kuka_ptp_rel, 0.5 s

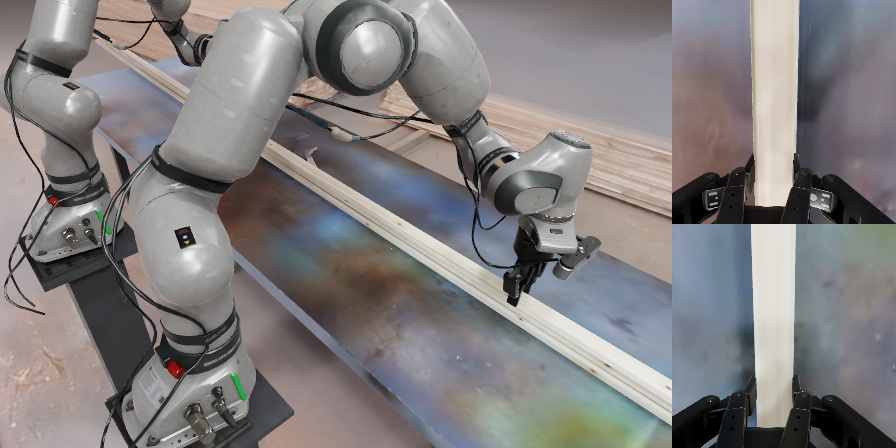R joints -15 33 -9 -110 8 141 62, 568 -549 62, -3 1 -100, -100 1 3, 39. L joints 22 34 -1 -108 1 141 -69, 585 531 59, -2 0 -100, 100 -2 -2, 39. Camera -179 -835 756, 53 61 -59, 75 -66 0

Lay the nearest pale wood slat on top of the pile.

R: PTP_REL {A1 -0.22, A2 0.75, A3 0.23, A4 -0.15, A5 0.27, A6 1.24, A7 -0.37}
R: GRIP(0.0)
L: PTP_REL {A1 0.00, A2 0.81, A3 0.04, A4 0.11, A5 -0.02, A6 0.71, A7 0.05}
L: GRIP(0.1)
